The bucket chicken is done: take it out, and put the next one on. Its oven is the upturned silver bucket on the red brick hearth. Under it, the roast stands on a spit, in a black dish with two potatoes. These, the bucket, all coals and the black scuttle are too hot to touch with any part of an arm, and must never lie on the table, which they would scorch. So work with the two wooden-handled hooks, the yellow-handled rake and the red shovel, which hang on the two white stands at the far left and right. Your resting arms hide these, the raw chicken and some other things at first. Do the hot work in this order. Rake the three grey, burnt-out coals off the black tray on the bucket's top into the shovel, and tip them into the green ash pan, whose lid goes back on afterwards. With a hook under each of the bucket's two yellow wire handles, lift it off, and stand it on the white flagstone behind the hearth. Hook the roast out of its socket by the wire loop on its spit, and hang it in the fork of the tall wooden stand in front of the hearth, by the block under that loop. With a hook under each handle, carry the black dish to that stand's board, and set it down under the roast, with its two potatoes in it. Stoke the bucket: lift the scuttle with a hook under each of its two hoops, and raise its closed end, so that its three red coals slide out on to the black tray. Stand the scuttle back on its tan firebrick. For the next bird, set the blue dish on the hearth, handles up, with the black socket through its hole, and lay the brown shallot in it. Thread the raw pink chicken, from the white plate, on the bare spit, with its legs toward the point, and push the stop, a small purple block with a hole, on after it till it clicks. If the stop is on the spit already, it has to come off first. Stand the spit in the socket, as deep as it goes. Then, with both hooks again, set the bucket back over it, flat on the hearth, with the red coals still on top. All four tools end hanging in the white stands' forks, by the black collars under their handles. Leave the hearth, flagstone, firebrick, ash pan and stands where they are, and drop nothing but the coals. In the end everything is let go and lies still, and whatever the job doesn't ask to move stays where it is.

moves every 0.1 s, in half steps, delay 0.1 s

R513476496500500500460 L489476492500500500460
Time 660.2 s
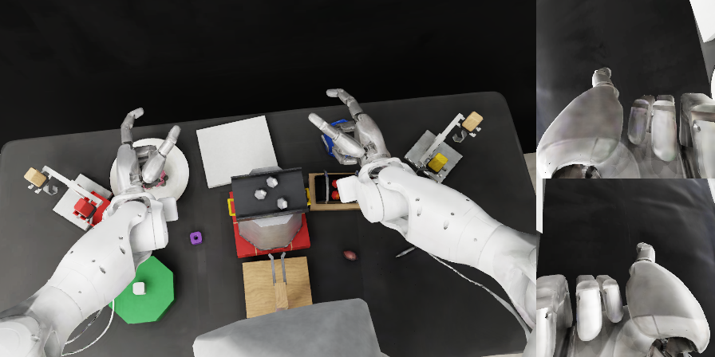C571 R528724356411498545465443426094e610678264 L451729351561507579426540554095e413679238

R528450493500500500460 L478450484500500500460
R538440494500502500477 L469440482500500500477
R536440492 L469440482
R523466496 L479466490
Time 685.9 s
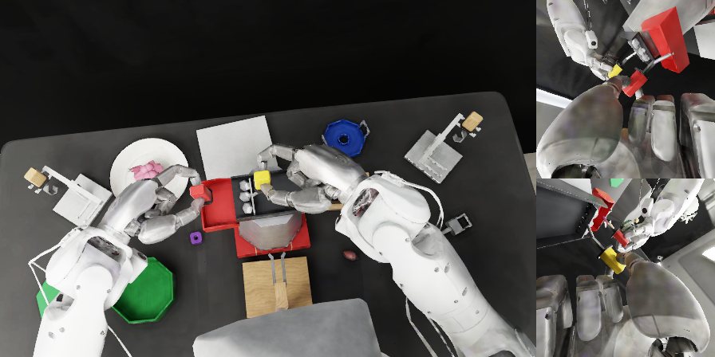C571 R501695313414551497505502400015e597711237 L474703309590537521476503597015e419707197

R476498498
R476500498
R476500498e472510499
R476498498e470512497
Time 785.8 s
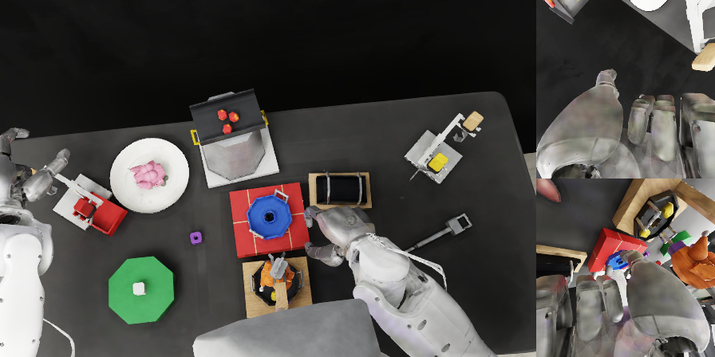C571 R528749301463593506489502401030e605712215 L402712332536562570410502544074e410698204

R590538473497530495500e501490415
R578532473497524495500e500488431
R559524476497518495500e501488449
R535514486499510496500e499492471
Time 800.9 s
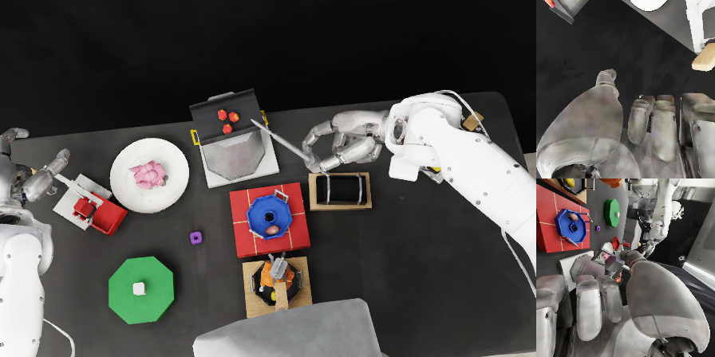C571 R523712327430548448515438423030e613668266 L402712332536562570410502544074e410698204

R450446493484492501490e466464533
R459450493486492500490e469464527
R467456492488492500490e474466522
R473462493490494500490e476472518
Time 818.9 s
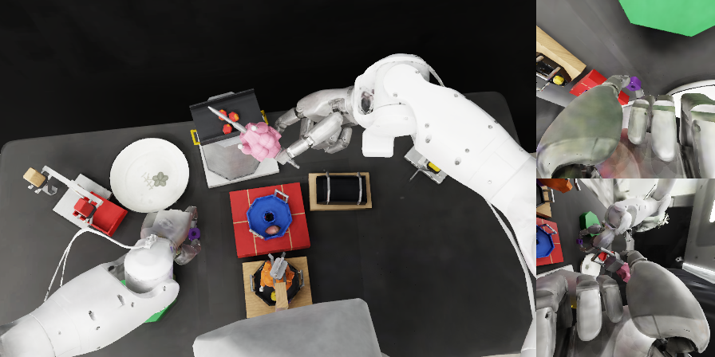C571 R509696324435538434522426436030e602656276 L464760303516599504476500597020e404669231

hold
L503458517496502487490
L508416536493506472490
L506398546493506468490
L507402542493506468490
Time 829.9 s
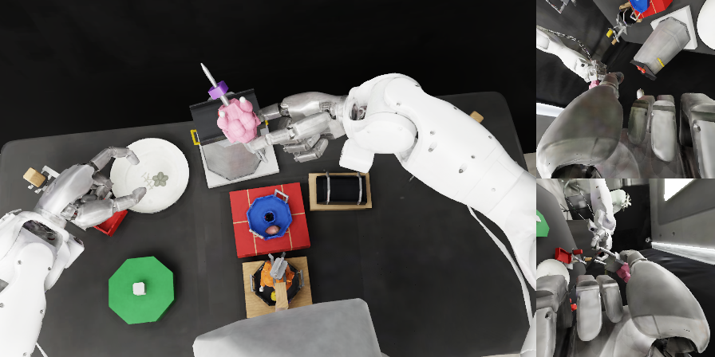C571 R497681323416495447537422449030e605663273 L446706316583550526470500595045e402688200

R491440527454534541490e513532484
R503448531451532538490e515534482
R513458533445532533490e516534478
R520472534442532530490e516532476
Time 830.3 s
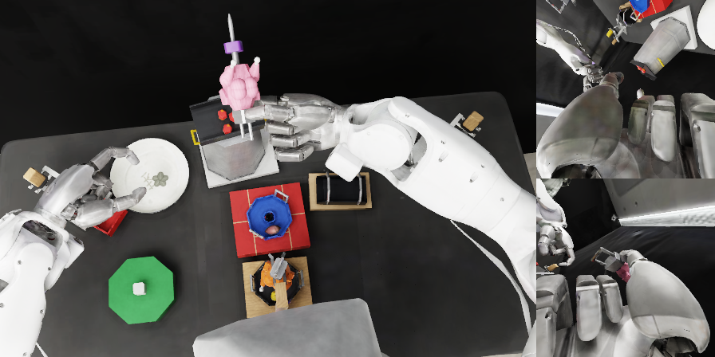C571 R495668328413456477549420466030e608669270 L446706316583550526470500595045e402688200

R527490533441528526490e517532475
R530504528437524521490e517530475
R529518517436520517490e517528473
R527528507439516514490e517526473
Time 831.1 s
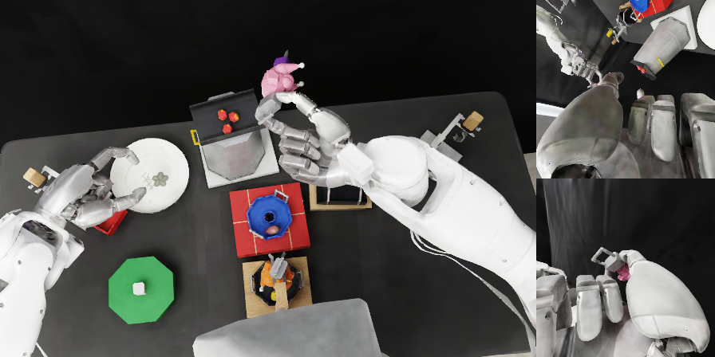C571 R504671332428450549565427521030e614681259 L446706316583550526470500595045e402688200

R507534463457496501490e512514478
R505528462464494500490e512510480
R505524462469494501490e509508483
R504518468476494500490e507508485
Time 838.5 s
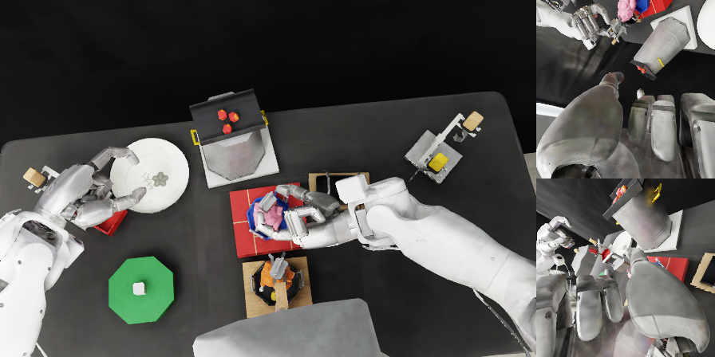C571 R505722311420507559559501581050e615686254 L446706316583550526470500595045e402688200

R545434510500500500495
R560432527500500500495
R539458521
R511490506
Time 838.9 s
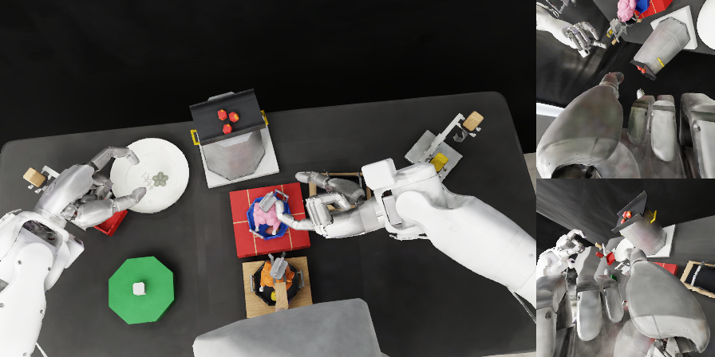C571 R514709313420507559559501581048e622679252 L446706316583550526470500595045e402688200

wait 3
R502500500e500500500
R503500505504502499500e500500498
R505502509507502495500e500500500
R506506511509502494500e500502500
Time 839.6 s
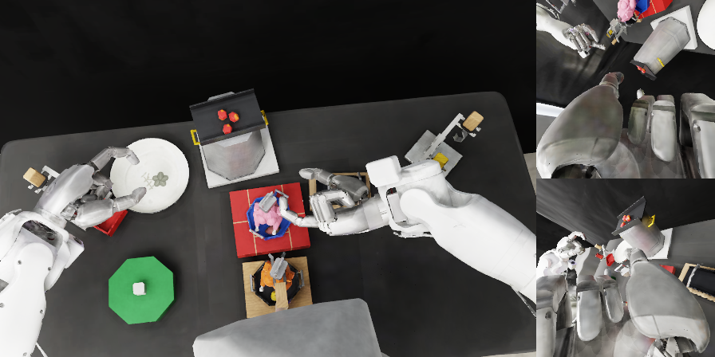C571 R515709314420507560560499580048e622678252 L446706316583550526470500595045e402688200

R507506516513502494500e498504500
R509508520516504493500e498504500
R510508524518504491500e498504500
R513508529522504490500e498506498
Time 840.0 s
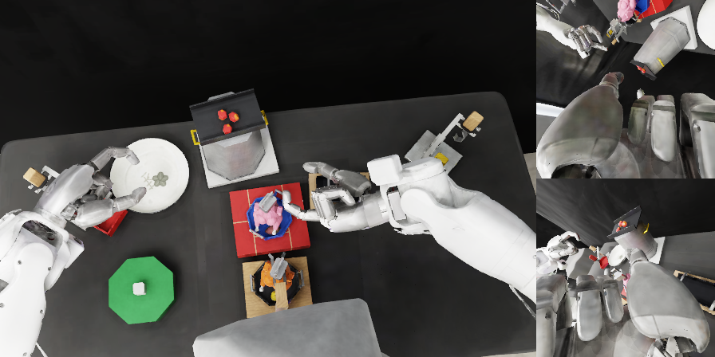C571 R517710318422505562561487578048e622679251 L446706316583550526470500595045e402688200

R515506531524504488500e498508498
R518506534527506486500e498506498
R522506536529506485500e499506496
R523506541529506485500e497508495
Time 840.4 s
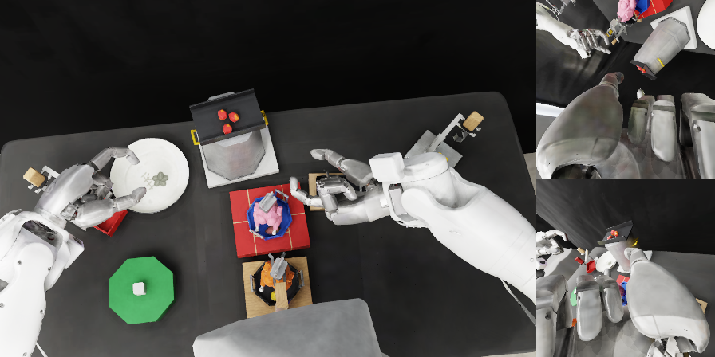C571 R520712325424500565562467571048e622680251 L446706316583550526470500595045e402688200

R525504543531508483500e496510497
R529502544534508482500e497510495
R532500546536508482500e497510495
R534498547536508480500e497510495
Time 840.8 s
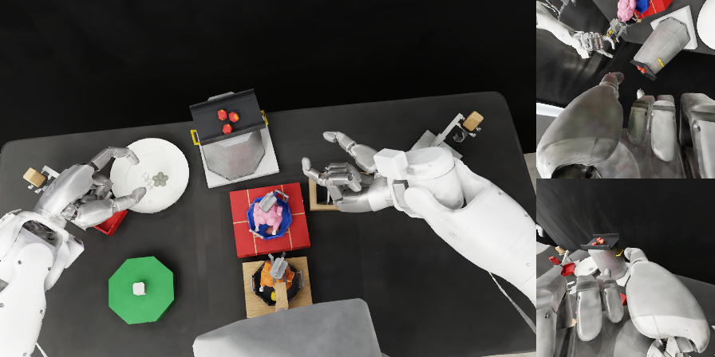C571 R526713334427493568559443557048e621682250 L446706316583550526470500595045e402688200

R536496547536508478500e497510495
R538492547539508476500e497510495
R540490548539508476500e497510495
R543490546539506476500e497512495
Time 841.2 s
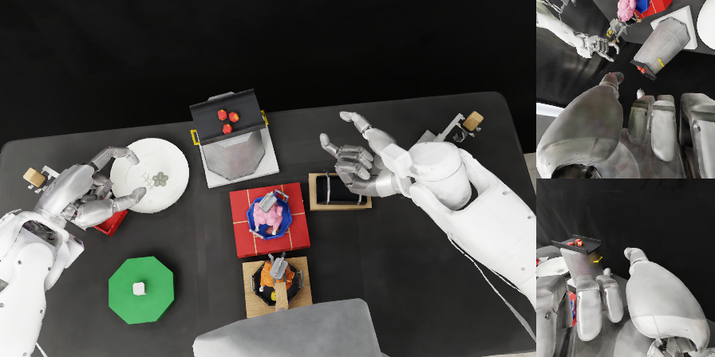C571 R534712344430486570550420534048e620684249 L446706316583550526470500595045e402688200

R545488544539506474500e497512493
R546486541539508472500e497512491
R548484539540508470500e497512491
R549486535538506470500e497512491
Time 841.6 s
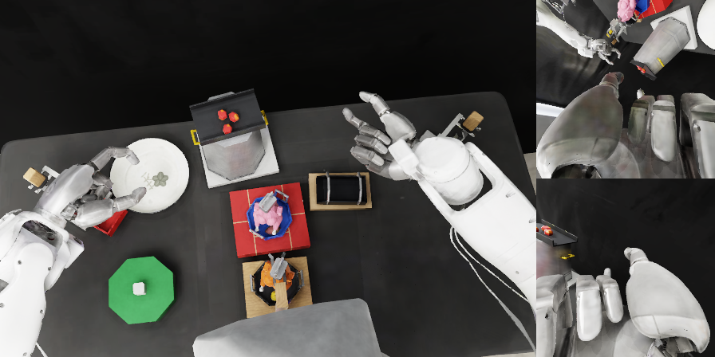C571 R544710353430479568533406505048e620687248 L446706316583550526470500595045e402688200

R547486531538506470500e497512491
R548486529536504468500e497512491
R548486527535504465500e495512491
R547488522533504465500e495512491
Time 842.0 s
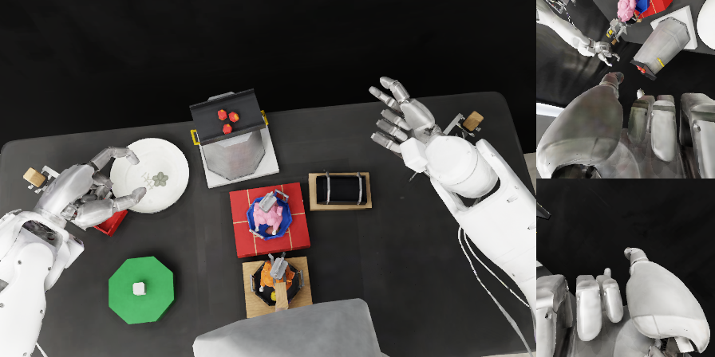C571 R555707361427478564509403477048e619689246 L446706316583550526470500595045e402688200

R548492519533504465500e498512489
R546496514531504465500e498512489
R545498512527502462500e498512489
R545500510525502462500e496512489
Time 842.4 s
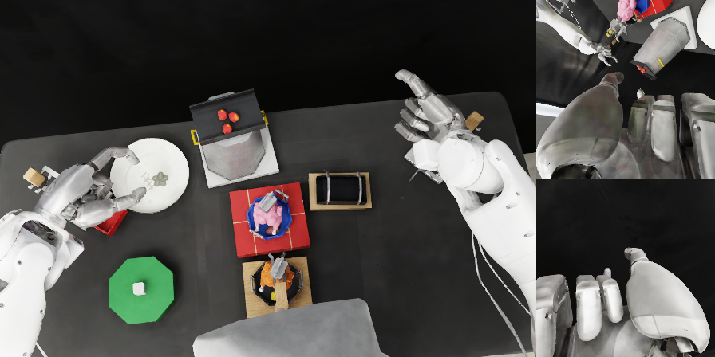C571 R565705365423483562482413455048e618692244 L446706316583550526470500595045e402688200

R545504508523502461500e496512489
R544510506521502461500e498510489
R542514503517500460500e498510489
R542516501515500460500e498510489
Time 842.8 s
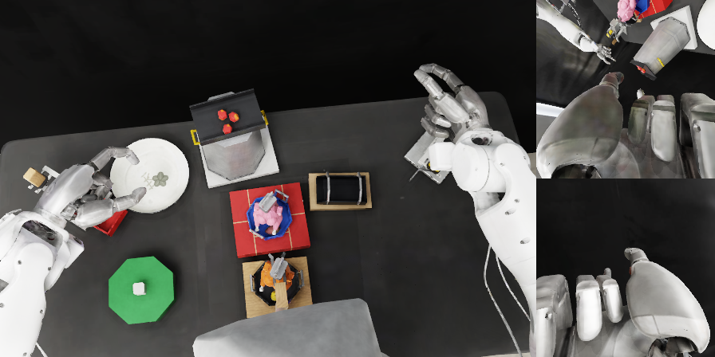C571 R576707367421499561456433440048e618694242 L446706316583550526470500595045e402688200

R543520499513500462500e498510487
R543522497511500463500e498510487
R543526497509500463500e498510487
R543528495507500463500e498510489
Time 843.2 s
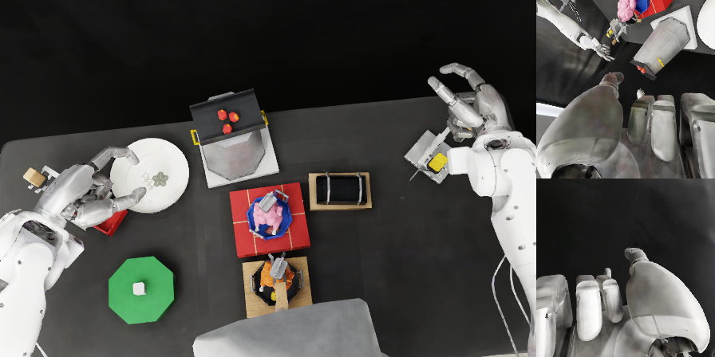C571 R586711367423516561439454435048e617696239 L446706316583550526470500595045e402688200

R542528493504500464500e498508489
R542530493504500466500e498508489
R542532493502500468500e498508489
R540532491499500469500e498506489
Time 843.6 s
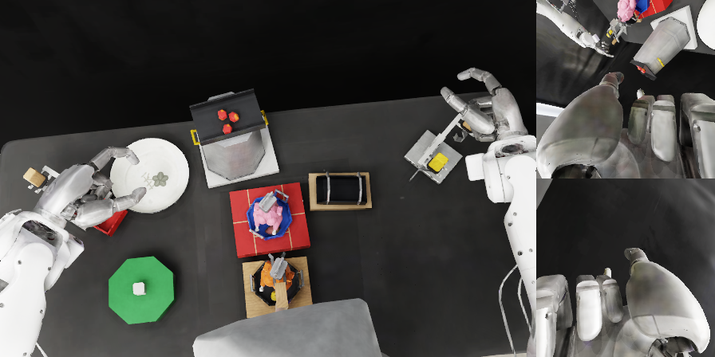C571 R594717365428532562430471434048e617698237 L446706316583550526470500595045e402688200

R538530490499500471500e498506489
R538530490497500473500e497506491
R536530490496502475500e499506492
R534528490496502477500e499504492
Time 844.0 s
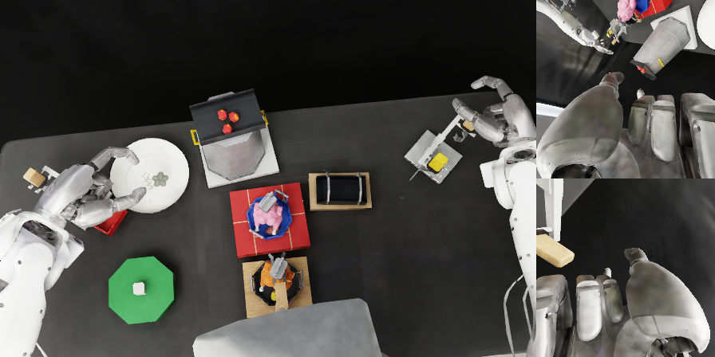C571 R604723363438549562425487435048e616699235 L446706316583550526470500595045e402688200

R532526489496500479500e499504494
R528522491497500481500e499504494
R524520492497500485500e499504494
R520516491496500489500e499502496
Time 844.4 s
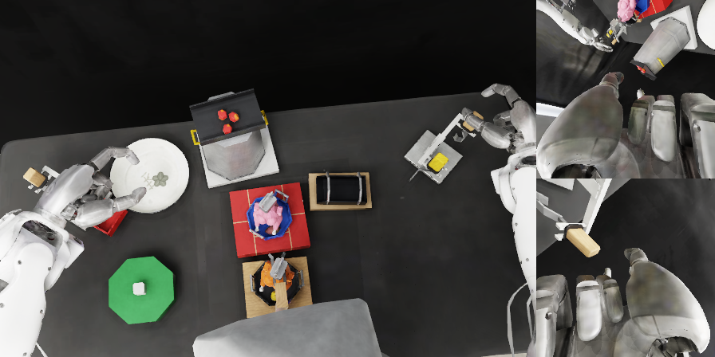C571 R609728362445558561424496435048e616700234 L446706316583550526470500595045e402688200

R517512493497500491500e499502496
R513510496499500492500e498502498
R507506497e500500498
Re500500500
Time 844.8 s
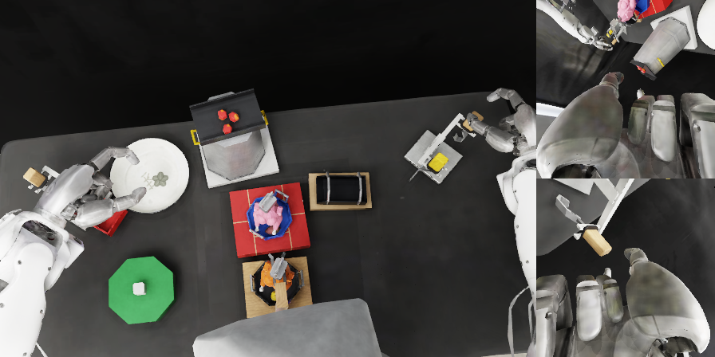C571 R613730360449562560424500435048e616700233 L446706316583550526470500595045e402688200

hold
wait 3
L475506516502490502500e504506501
L407526553501462508500e513520506
L328552579498430512500e525536510
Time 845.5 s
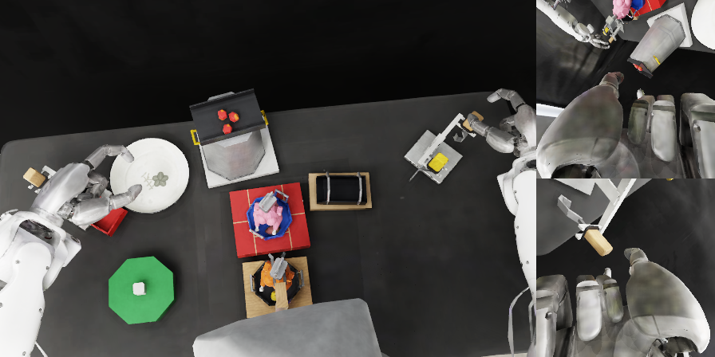C571 R613730360449562560424500436048e616700233 L436708322577552537458498591045e404690201

L274576570494412511500e534546514
L267594534489410506500e538546515
L305592498487424502500e534538512
L381566485490452500500e523524506
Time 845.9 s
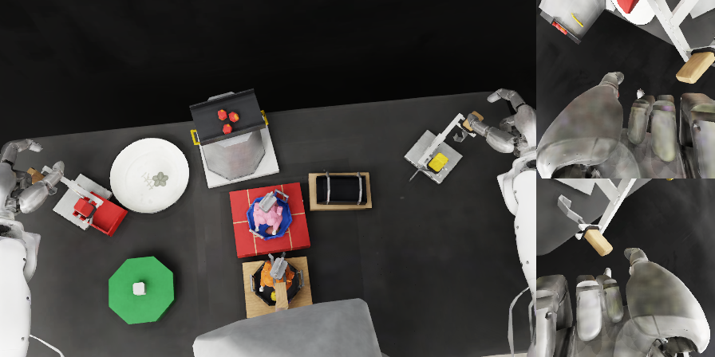C571 R613730360449562560424500436048e616700233 L395724330543559568416498554045e409697203

L455528492496482499500e510510504
L494504499
hold
hold
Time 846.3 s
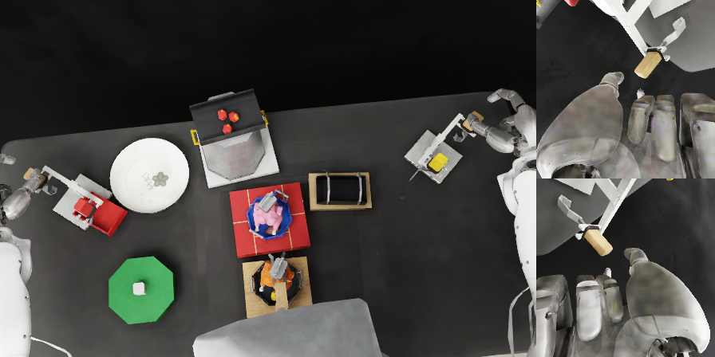C571 R613730360449562560424500436048e616700233 L384730329533561572409500542045e412700204

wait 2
R498510502 L500508500
R498518502 L502518500
R498520502 L502522500
R498520502500498500500 L502520500500498500500
R498520502 L502520500
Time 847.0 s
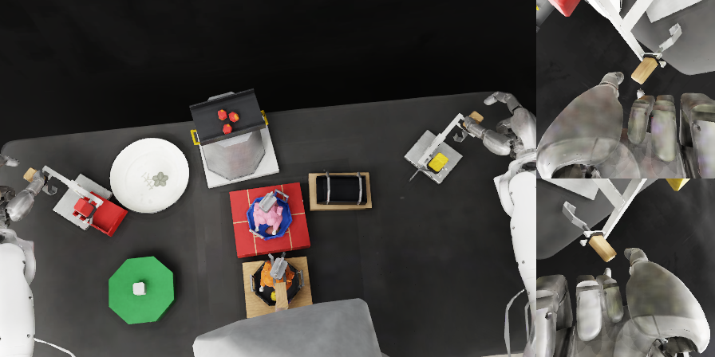C571 R612734360449562559424500435048e615701234 L385733329533561572409500541045e413701204

R498518500 L502522500
R500518500 L502520500
R500520500 L502518500
R500518502 L500518500
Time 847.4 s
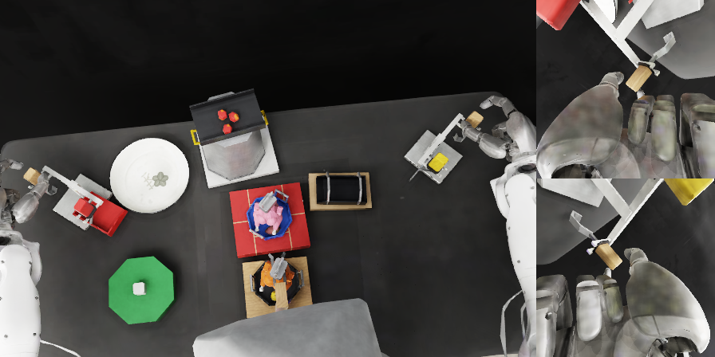C571 R612738360449562559424500435048e614702235 L385738329532561572409500541045e414702205

R500518502 L500518500
R500510500500500498460 L502510500500500500460
R500502500500500500460 L502504502500500500460
R500500500500500500480 L500502502500500502480
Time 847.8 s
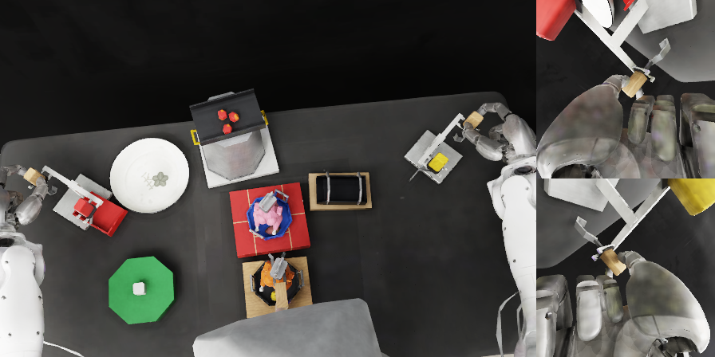C571 R612741360449563559424500435018e613702235 L385740329532561572409500541018e415702206

R500500500500500500488 L500500500500500502488
R500500500500500500488 L500500498500500500488
R500500500500500500488 L500500500500500500488
R502490498 L498492498
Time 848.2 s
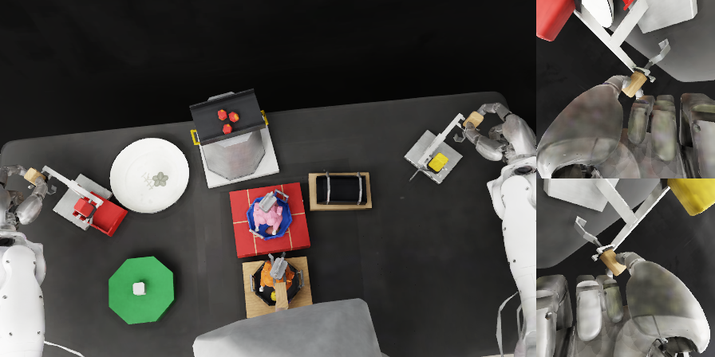C571 R612741360449562559424500434015e613702235 L385740329532561572409500541015e415702206

R505482497 L497482495
R512488492 L492486488
R517496487 L489496482
R517498485 L489498480
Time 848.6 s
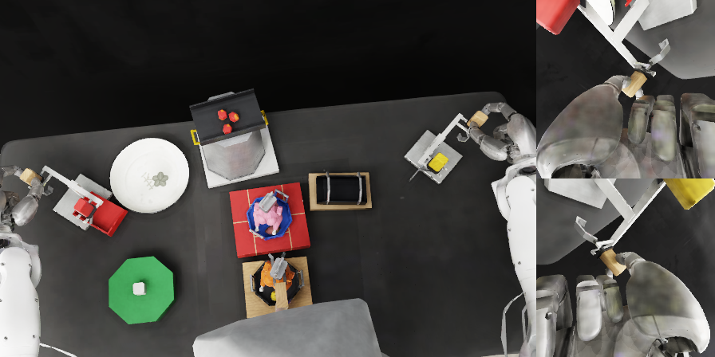C571 R614738359449563559424500435015e614701234 L384738327532561572409499541015e413702204

R517498485 L489496480
R517494483 L487492480
R519490483 L488490478
R514492488 L491490484
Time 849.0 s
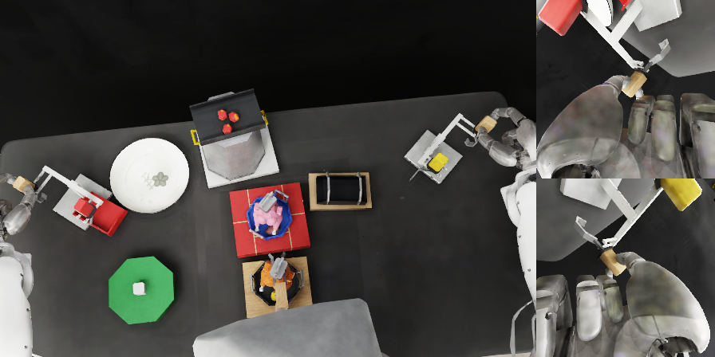C571 R617737356449563559424500435015e617700230 L381737323532561572409500541015e412700200

R527466476 L481466468
R543438461 L470438450
R530420469 L480422462
R503412482 L499414482
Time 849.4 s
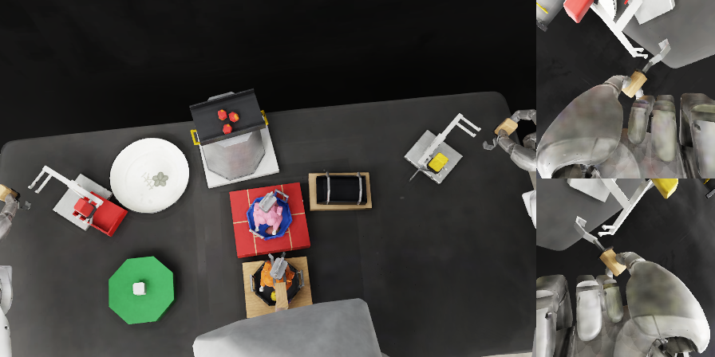C571 R623728350449562559424500435015e622697225 L377727316532561572409500541015e408696193

R466416496 L524424500
R438426503 L542442514
R430430506 L549448519
R430428508 L549444519
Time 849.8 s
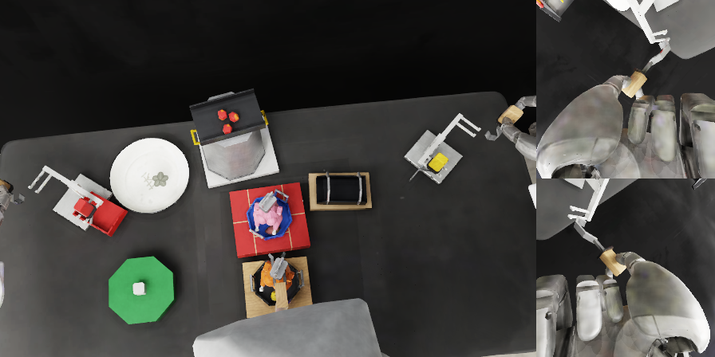C571 R613709350449563559424500435015e625694223 L384711317532562572409499541015e405692190

R460458505 L530468511
R489488502 L508490503
hold
hold
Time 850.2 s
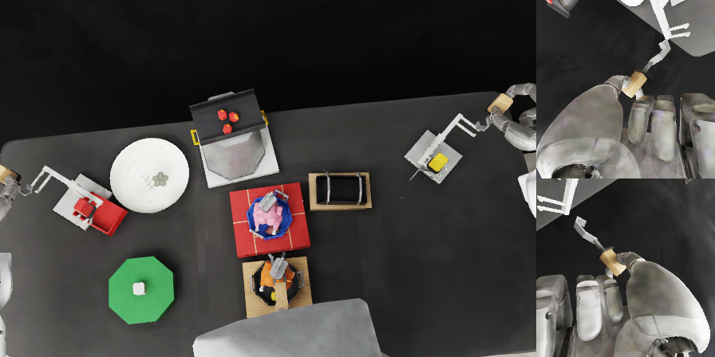C571 R608703351449563559424500434015e624694224 L388707318532561572409499541015e405692191

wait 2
L508502503500502498490e502502502
L526510515501508496490e502504513
L551518531501516494490e503508527
L577522546501522494490e507510540
L600522556501528494490e509510552
